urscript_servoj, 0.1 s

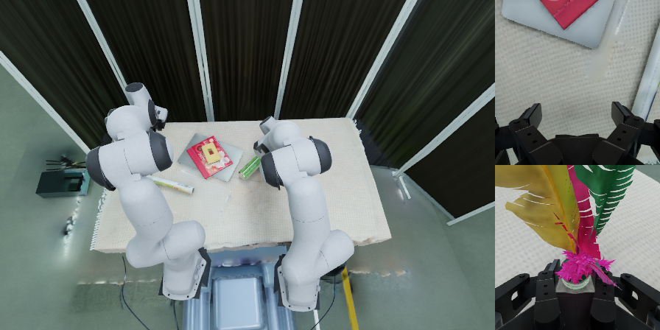R joints 32 37 -20 -111 -23 111 100, 496 -261 48, -35 -64 -69, -89 46 2, 38. L joints 23 16 -1 -117 0 133 66, 546 473 162, 0 0 -100, -100 -1 0, 85. Camera -190 -17 1230, 50 2 -87, 8 -100 2
servoj([0.5544, 0.6480, -0.3494, -1.9328, -0.4086, 1.9446, 1.7447]) # right
rq_move(141) # right
servoj([0.3991, 0.2764, -0.0115, -2.0476, -0.0008, 2.3214, 1.1586]) # left
rq_move(1) # left

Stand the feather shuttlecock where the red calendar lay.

servoj([0.5565, 0.7122, -0.3646, -1.8765, -0.4423, 1.9121, 1.7518]) # right
rq_move(143) # right
rq_move(0) # left
